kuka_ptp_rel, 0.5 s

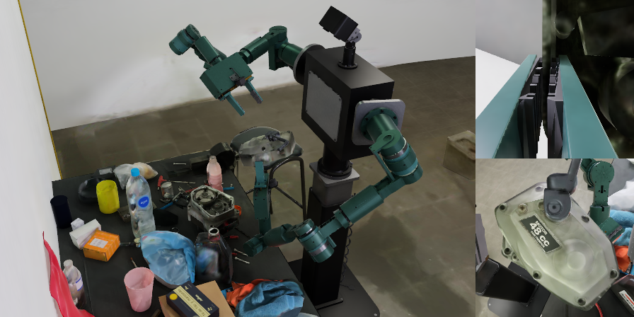R joints -6 107 101 -48 47 123 -53, 338 68 608, -42 64 -65, 89 44 -13, 75. L joints 35 81 28 -49 100 127 -138, 340 163 442, 5 -15 99, -43 -89 -11, 5. Camera 866 1413 1391, -28 -78 -56, -94 34 0

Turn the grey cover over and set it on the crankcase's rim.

R: PTP_REL {A1 -6.95, A2 2.27, A3 -5.37, A4 -7.19, A5 3.51, A6 -3.32, A7 3.53}
R: GRIP(54.8)
L: GRIP(0.0)
